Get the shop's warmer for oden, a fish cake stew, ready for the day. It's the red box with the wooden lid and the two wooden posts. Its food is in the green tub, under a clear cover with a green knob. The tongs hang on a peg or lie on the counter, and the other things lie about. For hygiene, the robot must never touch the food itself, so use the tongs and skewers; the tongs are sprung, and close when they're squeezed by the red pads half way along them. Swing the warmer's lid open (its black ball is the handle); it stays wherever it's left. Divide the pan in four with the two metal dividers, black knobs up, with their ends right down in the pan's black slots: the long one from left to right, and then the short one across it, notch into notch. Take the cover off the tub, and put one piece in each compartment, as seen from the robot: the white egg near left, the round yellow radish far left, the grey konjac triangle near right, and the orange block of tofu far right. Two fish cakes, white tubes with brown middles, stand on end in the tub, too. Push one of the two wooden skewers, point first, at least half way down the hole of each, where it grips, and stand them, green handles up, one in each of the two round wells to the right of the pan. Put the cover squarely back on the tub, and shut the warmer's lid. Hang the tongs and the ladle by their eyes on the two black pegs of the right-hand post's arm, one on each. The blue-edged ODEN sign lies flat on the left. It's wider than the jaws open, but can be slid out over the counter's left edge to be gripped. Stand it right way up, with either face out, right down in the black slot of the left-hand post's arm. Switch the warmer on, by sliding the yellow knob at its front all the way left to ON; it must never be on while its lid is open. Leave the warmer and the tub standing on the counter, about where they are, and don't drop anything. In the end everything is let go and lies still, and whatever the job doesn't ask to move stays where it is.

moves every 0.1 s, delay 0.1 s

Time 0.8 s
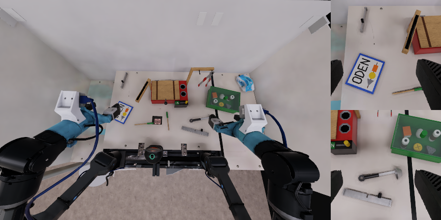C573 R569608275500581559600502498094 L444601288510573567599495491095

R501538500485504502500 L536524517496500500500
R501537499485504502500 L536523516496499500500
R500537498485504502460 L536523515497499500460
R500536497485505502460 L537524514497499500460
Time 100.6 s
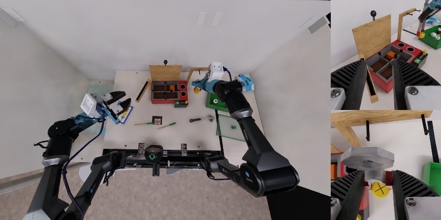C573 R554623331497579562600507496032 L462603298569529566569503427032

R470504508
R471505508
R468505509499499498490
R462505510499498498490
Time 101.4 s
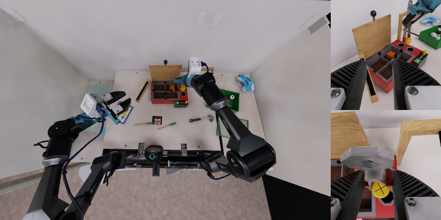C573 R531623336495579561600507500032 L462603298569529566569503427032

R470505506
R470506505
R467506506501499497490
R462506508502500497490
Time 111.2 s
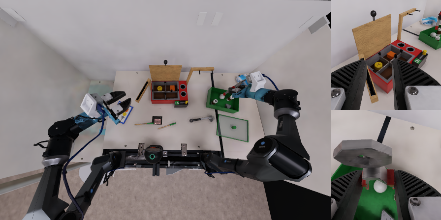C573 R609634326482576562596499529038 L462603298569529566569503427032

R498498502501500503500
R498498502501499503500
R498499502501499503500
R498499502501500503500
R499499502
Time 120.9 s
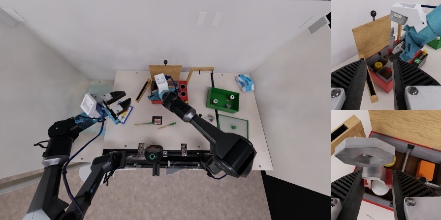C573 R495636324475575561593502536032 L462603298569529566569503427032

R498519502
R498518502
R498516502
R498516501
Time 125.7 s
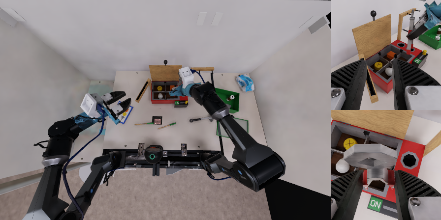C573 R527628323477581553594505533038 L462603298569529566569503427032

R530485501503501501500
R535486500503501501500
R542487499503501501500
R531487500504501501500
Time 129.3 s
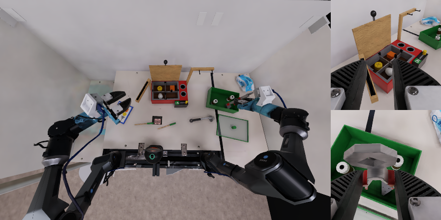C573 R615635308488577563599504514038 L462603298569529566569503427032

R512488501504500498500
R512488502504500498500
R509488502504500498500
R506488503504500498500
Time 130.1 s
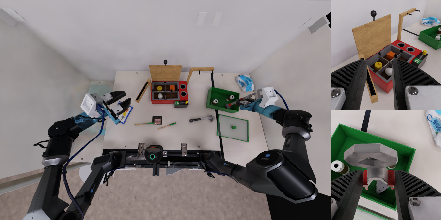C573 R618635307489576564599503514038 L462603298569529566569503427032

R503489503503500498500
R502491502
R501493501
R501495500
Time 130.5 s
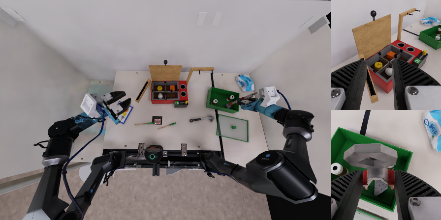C573 R619633308490575566599502514038 L462603298569529566569503427032

R500497500
hold
hold
hold
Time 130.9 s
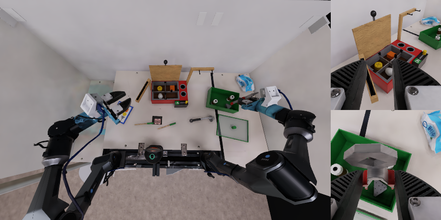C573 R619632308490574566599501514038 L462603298569529566569503427032

hold
R499507500500502500500
R499514500500503500500
R499524500499503501500
R501530500
R501534501
R501537501
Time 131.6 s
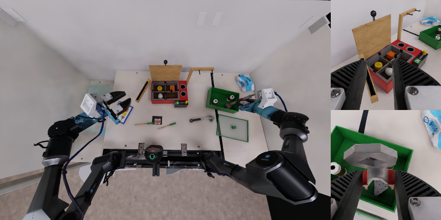C573 R619638308491574567599502512038 L462603298569529566569503427032

R501536501
R500534500
R500524500
R499516500
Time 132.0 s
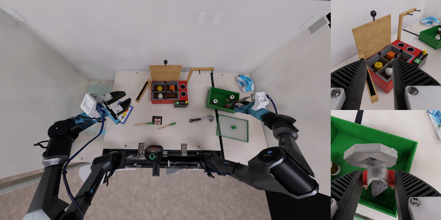C573 R619647308491574567599502511038 L462603298569529566569503427032

R499510500
R499509499
R499509498498500501486
R498509498498500501486
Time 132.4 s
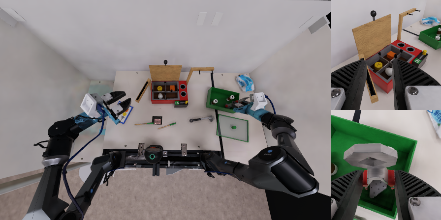C573 R619647308492574567599501511033 L462603298569529566569503427032

R498508499499500500490
R498507499499500500492
R498507498499500501492
R498506498499500501492
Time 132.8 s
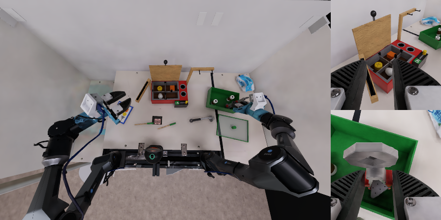C573 R619647308492574567599500511032 L462603298569529566569503427032

R498496498
R498486498
R499473498
R499461499
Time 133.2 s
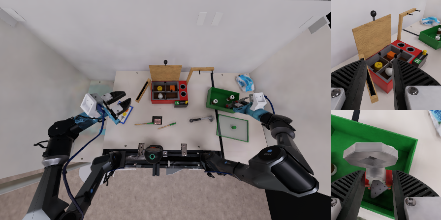C573 R619647308492575566599502510032 L462603298569529566569503427032

R500451501
R501446502
R500459501
R500473500
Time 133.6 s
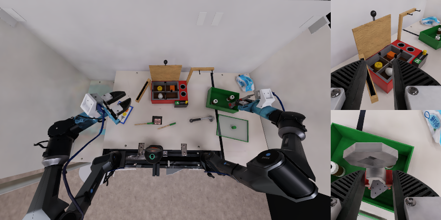C573 R619636308491575565599503510032 L462603298569529566569503427032

R500483500
R501485500
R502485501502500498490
R502485501502500498490
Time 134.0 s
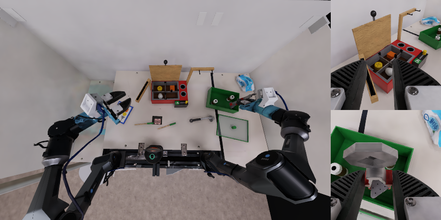C573 R619635308491575565599504510032 L462603298569529566569503427032

R501487501
R501491501
R500496500
hold
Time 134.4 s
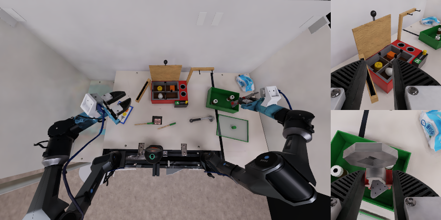C573 R619632308492574566599502511032 L462603298569529566569503427032

hold
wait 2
R489497505500499500490
R478494510
R467493513499498500490
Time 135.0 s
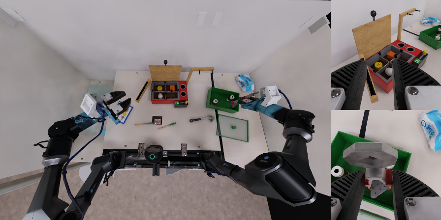C573 R616631309491574566599502512032 L462603298569529566569503427032

R461493513498497500490
R461495513498498500490
R462497512498498500490
R462498511
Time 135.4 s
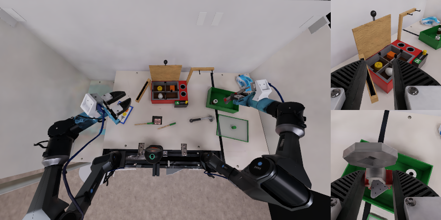C573 R602627314487576564598503517032 L462603298569529566569503427032

R461499511498499500490
R475500508
R475500508499500499490
R472499509500499499490
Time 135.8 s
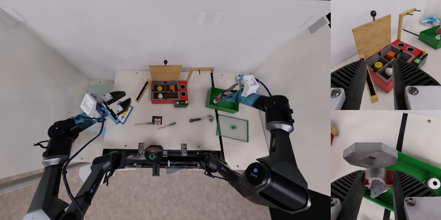C573 R590627316484578561598504520032 L462603298569529566569503427032

R465497511501499499490
R474498508
R474498508501499499490
R471499508
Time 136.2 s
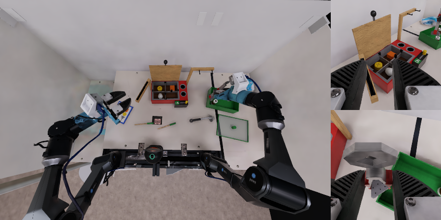C573 R579626319482578560597504523032 L462603298569529566569503427032

R464499509501498499490
R474498508
R474497509502499500490
R470496510503499499490
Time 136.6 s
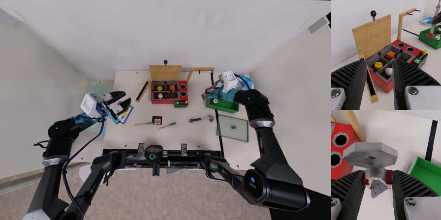C573 R567627320480579558596505526032 L462603298569529566569503427032

R464495512503499499490
R474496511
R473497511503499500490
R469499511503498500490
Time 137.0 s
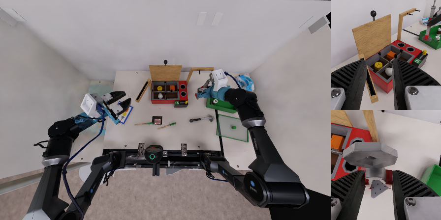C573 R557625321479578558596504528032 L462603298569529566569503427032

R462499512503498500490
R472499511
R472499511503499500490
R468499511503498500490
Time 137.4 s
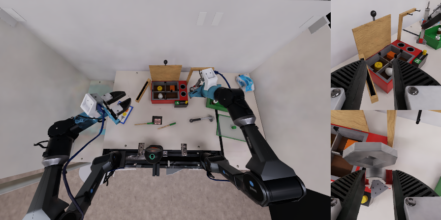C573 R545625322477578558595505531032 L462603298569529566569503427032

R461499512504497500490
R470500511503498500490
R470500510504499500490
R466500510504499500490
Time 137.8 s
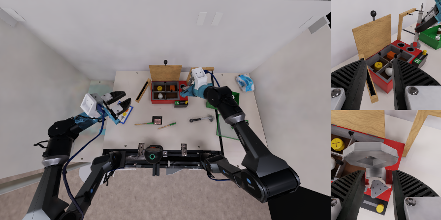C573 R534626323476578558594504534032 L462603298569529566569503427032

R461500511504498500490
R459502510505498500490
R460503510505498500490
R471510509505499500490
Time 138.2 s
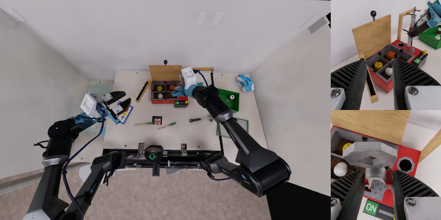C573 R522627325475577559593502536032 L462603298569529566569503427032

R482515509504499500490
R491522508503499500490
R496529506
R497524504
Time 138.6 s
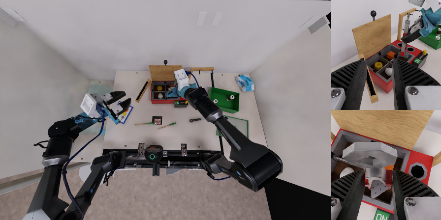C573 R518631326475575561593502536032 L462603298569529566569503427032

R498522504
R498519504
R498519505
R498518504
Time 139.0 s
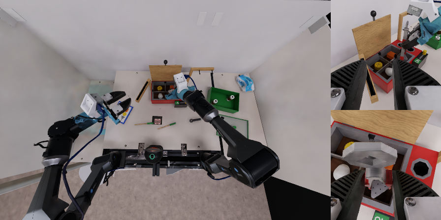C573 R518638326475575561593502536032 L462603298569529566569503427032

R498516504
R497513503
R497513503
R498513503
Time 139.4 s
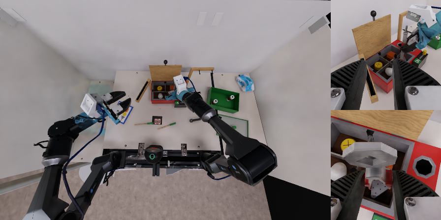C573 R518641326475575561593501536032 L462603298569529566569503427032

R498513503
R498511502
R498509502
R499508501
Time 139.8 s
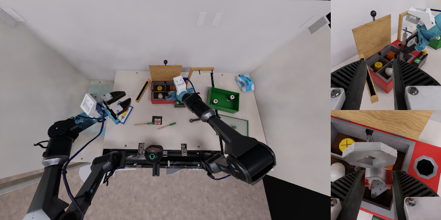C573 R518642327475574562593501536032 L462603298569529566569503427032

R499509501
R499509501
R499509501500499500514
R499508500
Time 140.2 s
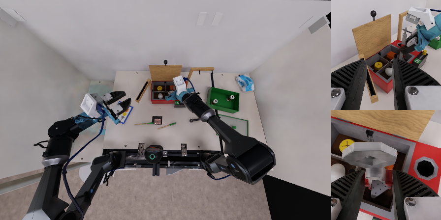C573 R517643327474574562593502536035 L462603298569529566569503427032

R500506499
R499500500500500500491
R499497501501500500491
R500498501501500500494
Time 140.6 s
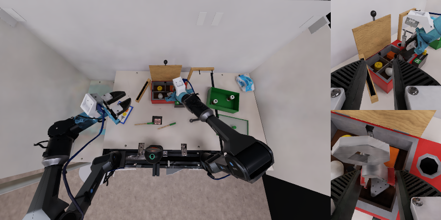C573 R517645327475575561593501537038 L462603298569529566569503427032

R500498501
R500498501
hold
hold
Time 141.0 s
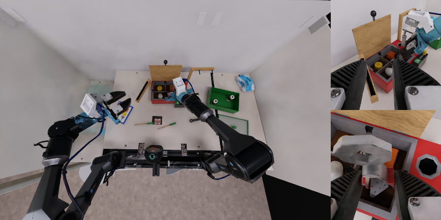C573 R517645327475575562593501537038 L462603298569529566569503427032

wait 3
R500488500
R500476499
R501462499
R501451498
R501452497
R501456496
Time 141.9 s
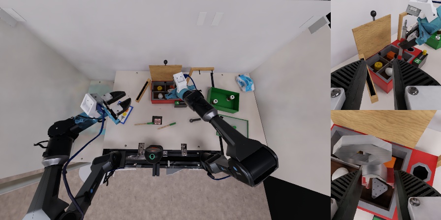C573 R517632328475574563593501537038 L462603298569529566569503427032

R510472497498503500473
R520485499497505499472
R532495500496508498483
R542500502496510498491
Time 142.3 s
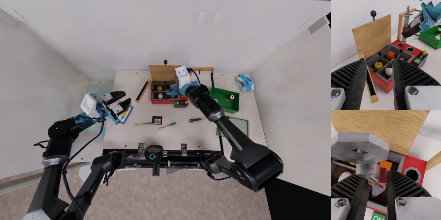C573 R521626328478575562594500533019 L462603298569529566569503427032

R544500502497510498491
R545503502497510498491
R545508500496510497490
R547511500495510497490
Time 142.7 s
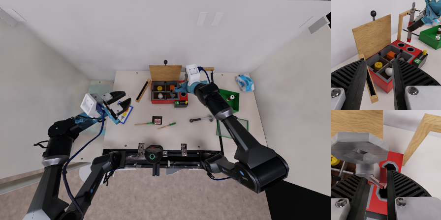C573 R535626330486576563598499522019 L462603298569529566569503427032

R544518500495510497490
R541524500495510498490
R534526500495509499490
R527526502495508500490
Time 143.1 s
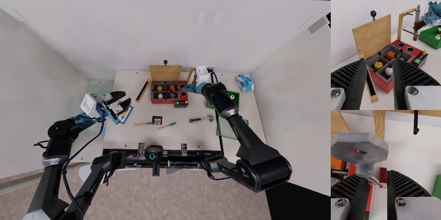C573 R548632330495580560599498512019 L462603298569529566569503427032

R521524503496507500490
R516522503496506500490
R511516502497504500490
R508510505498503501490
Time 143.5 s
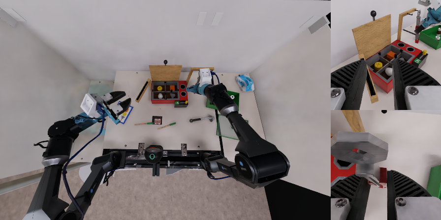C573 R554639331498582557600498505019 L462603298569529566569503427032

R506507508
R504505508
R502502510
R500499510
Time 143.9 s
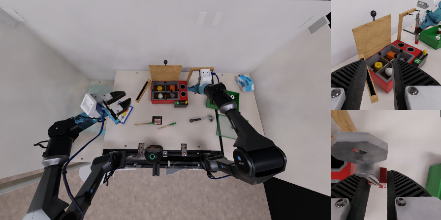C573 R555641333499583556600498504019 L462603298569529566569503427032

R500498511
R500498511
R500499509
R500500505
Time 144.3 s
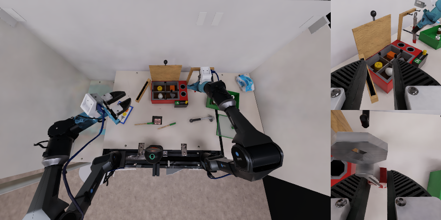C573 R555640336499582557600498504019 L462603298569529566569503427032

hold
hold
hold
hold
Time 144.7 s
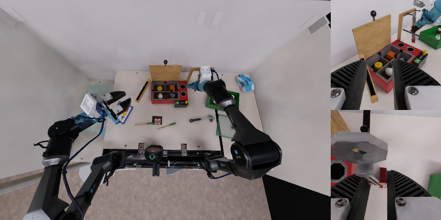C573 R555640337499582557600499504019 L462603298569529566569503427032

R501501499
hold
hold
hold
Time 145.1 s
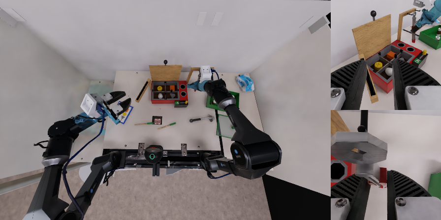C573 R555641337499582557600499503019 L462603298569529566569503427032

hold
R500501503502500500490
R500502506505500500490
R500502506505500500490
R500502508507500500490
R500502509508500500490
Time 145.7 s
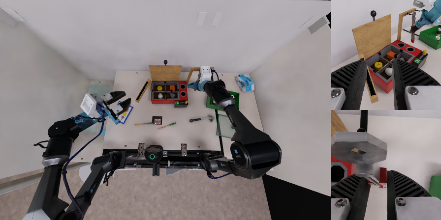C573 R555641338498580560600499503019 L462603298569529566569503427032

R500502507506500500490
R499501508507499500490
R499500508507499499490
R499501506506499499490
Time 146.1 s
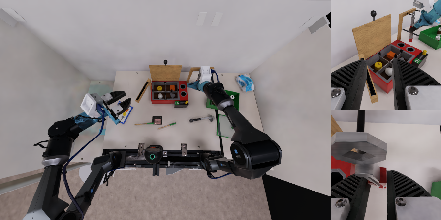C573 R555641341499576565600499503019 L462603298569529566569503427032

R498500507507500500490
R497500508507499500490
R496501506506499500490
R496499507506499500490
